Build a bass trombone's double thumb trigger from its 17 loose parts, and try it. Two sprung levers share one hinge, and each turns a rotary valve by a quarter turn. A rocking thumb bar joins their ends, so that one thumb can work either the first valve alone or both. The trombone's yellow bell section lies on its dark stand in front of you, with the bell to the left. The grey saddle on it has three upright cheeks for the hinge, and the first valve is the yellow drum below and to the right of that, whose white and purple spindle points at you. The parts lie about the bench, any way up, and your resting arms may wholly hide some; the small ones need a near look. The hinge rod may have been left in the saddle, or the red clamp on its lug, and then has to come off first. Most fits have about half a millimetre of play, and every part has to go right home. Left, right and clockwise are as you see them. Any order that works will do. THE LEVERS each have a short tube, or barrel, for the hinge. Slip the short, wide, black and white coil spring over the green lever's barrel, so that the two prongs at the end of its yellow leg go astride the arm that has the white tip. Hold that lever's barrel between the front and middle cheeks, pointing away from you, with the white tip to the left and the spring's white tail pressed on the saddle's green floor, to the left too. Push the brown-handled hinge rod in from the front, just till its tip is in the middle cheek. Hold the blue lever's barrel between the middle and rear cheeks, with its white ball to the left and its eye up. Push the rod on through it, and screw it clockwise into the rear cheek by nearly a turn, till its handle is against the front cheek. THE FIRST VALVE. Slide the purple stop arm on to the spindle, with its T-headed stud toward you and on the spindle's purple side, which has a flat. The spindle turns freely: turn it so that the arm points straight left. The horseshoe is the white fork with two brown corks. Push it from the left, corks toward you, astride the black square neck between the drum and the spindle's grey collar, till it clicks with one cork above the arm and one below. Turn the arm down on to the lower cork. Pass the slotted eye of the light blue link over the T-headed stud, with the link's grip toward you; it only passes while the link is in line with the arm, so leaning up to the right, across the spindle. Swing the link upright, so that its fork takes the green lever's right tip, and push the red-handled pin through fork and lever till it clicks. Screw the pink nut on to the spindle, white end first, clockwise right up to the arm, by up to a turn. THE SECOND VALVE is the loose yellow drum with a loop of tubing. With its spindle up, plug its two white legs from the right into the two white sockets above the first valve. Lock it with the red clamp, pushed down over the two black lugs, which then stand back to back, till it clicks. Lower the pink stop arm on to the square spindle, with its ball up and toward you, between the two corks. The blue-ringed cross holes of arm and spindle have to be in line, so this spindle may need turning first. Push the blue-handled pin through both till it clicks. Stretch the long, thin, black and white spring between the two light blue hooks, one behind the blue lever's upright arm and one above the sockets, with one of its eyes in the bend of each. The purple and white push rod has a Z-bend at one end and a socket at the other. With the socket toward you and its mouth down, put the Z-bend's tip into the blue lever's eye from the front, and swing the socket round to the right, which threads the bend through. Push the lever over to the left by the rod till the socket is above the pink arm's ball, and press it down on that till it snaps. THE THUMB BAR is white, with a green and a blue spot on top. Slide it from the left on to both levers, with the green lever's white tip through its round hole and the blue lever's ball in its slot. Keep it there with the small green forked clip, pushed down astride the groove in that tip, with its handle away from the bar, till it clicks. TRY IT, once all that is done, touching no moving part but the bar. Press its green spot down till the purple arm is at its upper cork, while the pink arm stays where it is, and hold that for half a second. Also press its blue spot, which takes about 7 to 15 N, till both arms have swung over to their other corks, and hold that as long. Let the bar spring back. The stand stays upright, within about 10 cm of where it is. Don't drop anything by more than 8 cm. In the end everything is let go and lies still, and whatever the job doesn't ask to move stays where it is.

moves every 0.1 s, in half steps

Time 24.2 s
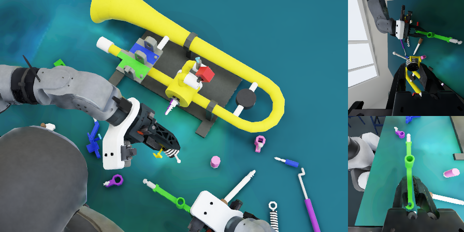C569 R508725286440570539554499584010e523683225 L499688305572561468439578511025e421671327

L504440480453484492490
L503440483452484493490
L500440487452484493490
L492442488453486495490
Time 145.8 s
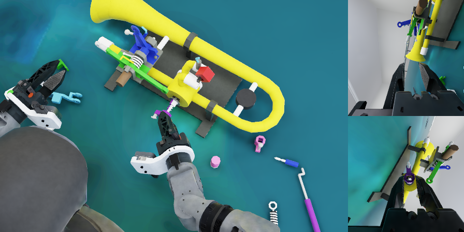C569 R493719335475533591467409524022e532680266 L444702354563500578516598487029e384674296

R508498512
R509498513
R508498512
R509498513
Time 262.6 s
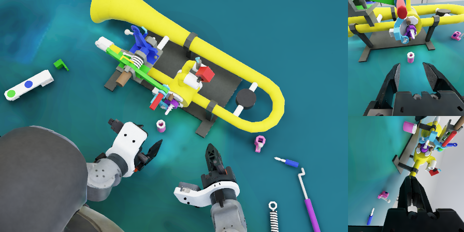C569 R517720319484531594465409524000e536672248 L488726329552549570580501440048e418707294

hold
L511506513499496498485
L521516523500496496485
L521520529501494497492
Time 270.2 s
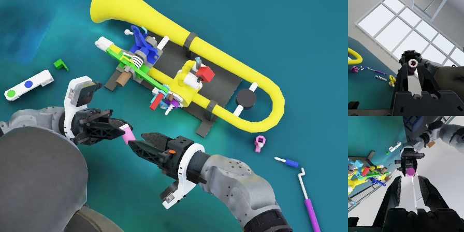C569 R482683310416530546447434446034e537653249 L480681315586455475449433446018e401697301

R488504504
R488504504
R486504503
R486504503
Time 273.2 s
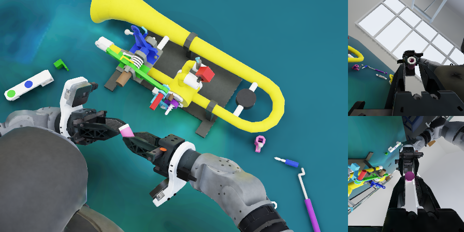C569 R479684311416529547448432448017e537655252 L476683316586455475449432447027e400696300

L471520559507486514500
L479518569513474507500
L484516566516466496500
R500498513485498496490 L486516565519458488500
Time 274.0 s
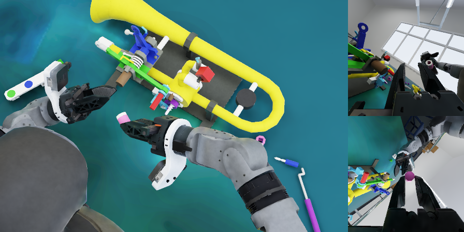C569 R477684317418545535443427462017e536655264 L469691338586450505472444422027e404700298

R504510530450500489490 L456536555504458485500
R504528518452500488490 L458532550487464491500
R504546507453498488490 L461528542472470494500
R508564494463498485490 L470516533469478496500
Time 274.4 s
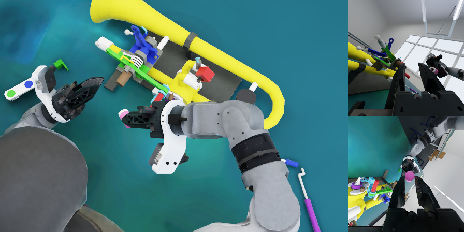C569 R478691320423560519437425481017e533655275 L462697346580448528487438423027e406703294

R510570484472498485490 L479508526470482495500
R513574480478498487490 L485504523473486496500
R526570485481506476490 L490502525469482496500
R539560494486516467490 L496500529464480496500
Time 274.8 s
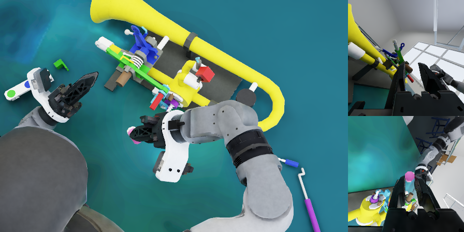C569 R482704317431572511427432493017e531657278 L459699351575454547494424435027e405704290

R547542499491524464490e508500485 L499496530462478495500
R542528504493524468490e508498485 L500496531462478495500
R540516509496526466490 L499496530462478495500e519514470
R536510513496526466490 L499496530462478495500e526516471
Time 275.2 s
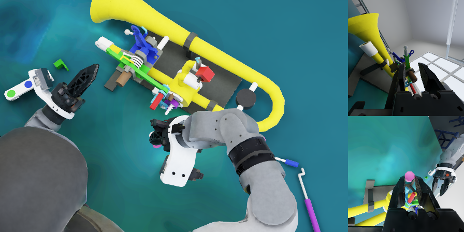C569 R490710317449585516415448506017e533657276 L459700356567464565499412453027e405705286

R532504515499528467490 L499496530462478496500
R531500518499528467490 L499498530463478498500
R529494521501528466490 L499498516477486498500
R527490522501528466490 L498496505490494498500
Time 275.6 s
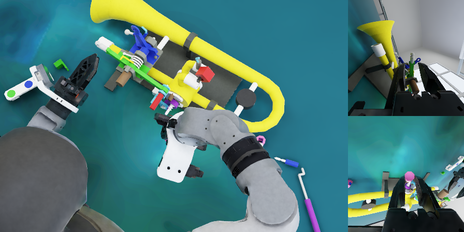C569 R497710321475594523407470522017e532654276 L459700361557480580503404474027e410707283

R523488524503528465490 L502494499
R523486524503530465490 L502496499e514506493
R521488523504530464490 L503496496e517506489
R518490522507530465490 L504496496
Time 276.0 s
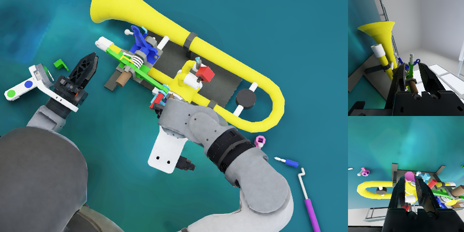C569 R500709325500596527407490537017e529652280 L458700362556480580502403474027e411708282

R504500518514528466490 L503498496
R494508514521526467490
R473522509532520470490e471542541
R462528501536516478490e464552545
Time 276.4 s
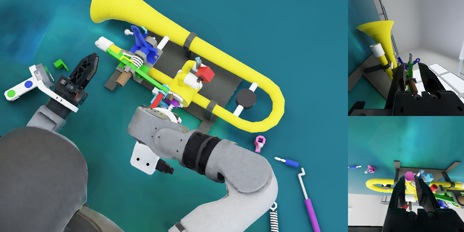C569 R497713326522591536412502548017e525656287 L459699361557480580502404474027e411708282

R470516502531510487490
R478508504530510487490 Le513504494
R479512502525508487490 Le514504493
R473514500522504491490e450514534
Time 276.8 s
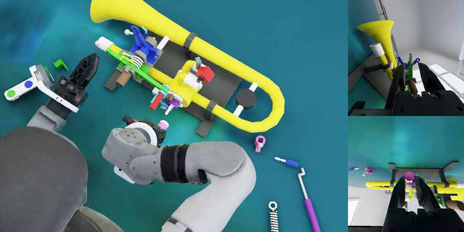C569 R491717326530582548414501552017e518663293 L459699361556480580502403474027e413708281

R483510502521506492490e454502530
R489510501516504492490
R496506500511504495490
R504500509511502495490
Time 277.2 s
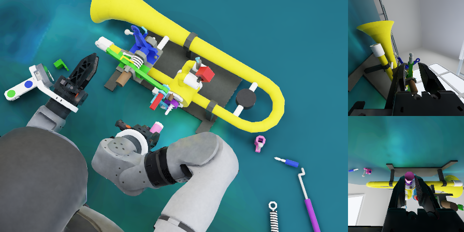C569 R489719326534577554416500554017e512664296 L459699361557480580502403474027e413708281

R507500510508500494490e479484511
R506502513508500494490e475482513
R510504511508502494490
R515508508508502494490
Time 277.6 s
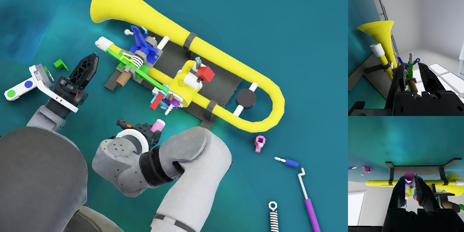C569 R490719327537574557416500555017e509663298 L458700361557480580502403474027e413708281

R510504511508500494490
R504500507504498496490e483490506 Le510502497
R500498504e486488507 Le510502497
R504498500
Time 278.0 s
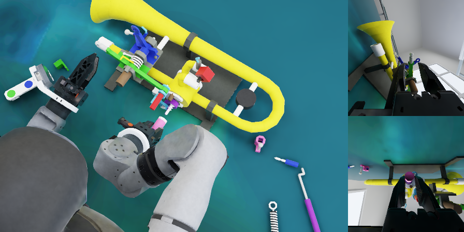C569 R490719329538572559416500554017e507662299 L458700361556480580502403474027e414709281

hold
hold
hold
hold
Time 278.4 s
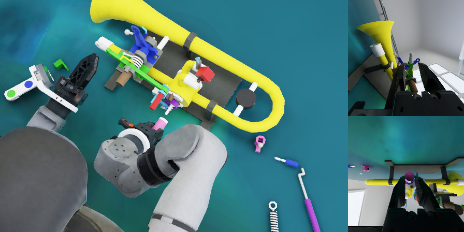C569 R491720328538571559416500554017e507662299 L459700361557480580502403474027e414709281

hold
hold
hold
R498500501502498499490
R497500504504496498490
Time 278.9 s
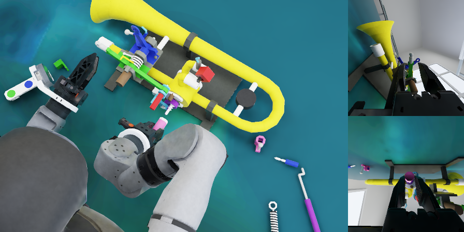C569 R491720328538571559416501554017e507662299 L459699361557480580502403474027e414709281

R499500503504496498490
R498498505
R497496504
R497496504
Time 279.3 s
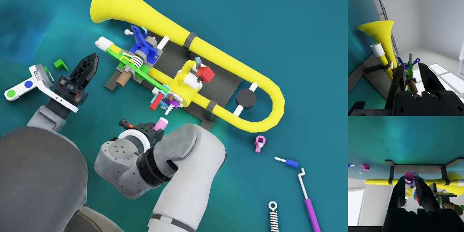C569 R491720328538571560415501553017e506662299 L459699361557480580502403474027e414709281

R497498504
hold
hold
hold
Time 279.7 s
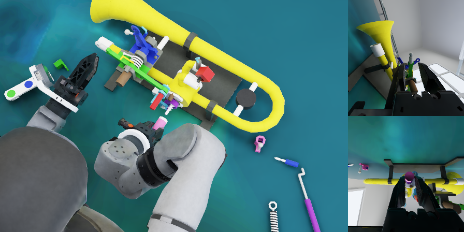C569 R491719329538570560415501553017e507662299 L459699361557480580502403474027e414709281

R498498501499498503490
R496496502498498505490
R499498503
R503500505
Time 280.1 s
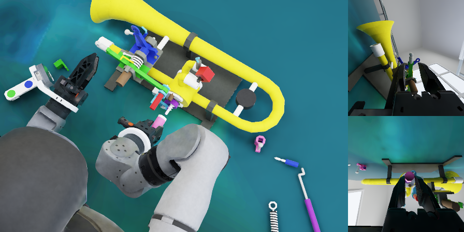C569 R490719329535571561414499551017e508661299 L459699361557480580502403474027e414709281

R504502504e493486504
R508502507e491484504
R513502507
R513504503
